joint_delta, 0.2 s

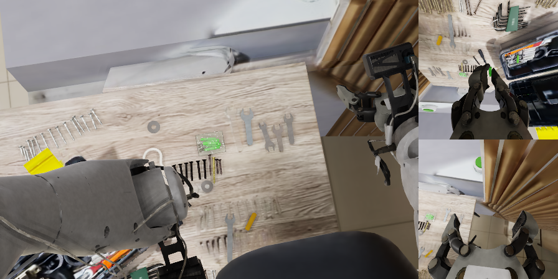R joints -88 -78 93 -125 -77 -3 63, 463 -256 177, 81 10 -57, 14 -99 3, 121. L joints -41 -76 58 -119 77 -33 1, 290 130 117, -1 0 -100, -16 99 0, 3. Camera 170 63 1244, 21 -3 -98, -16 -99 0

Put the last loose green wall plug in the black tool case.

L477546552473554521519497
